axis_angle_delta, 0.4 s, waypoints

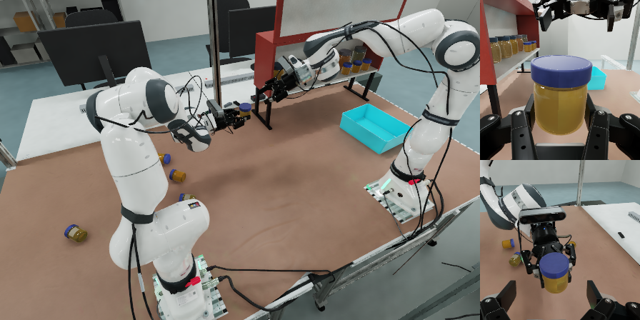R 475 -28 379, 19 86 -47, 98 -22 0, 88. L 493 40 298, 3 -100 0, -100 -3 0, 53. Camera -399 491 950, 66 -31 -69, -42 -91 1

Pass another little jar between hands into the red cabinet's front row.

right position: 1.3 5.8 -4.1; rotation: -0.66 -0.75 0.07 3.3; gripper: 8.8
left position: 0.1 0.1 0.0; rotation: 0.33 0.90 0.29 0.2; gripper: 1.2
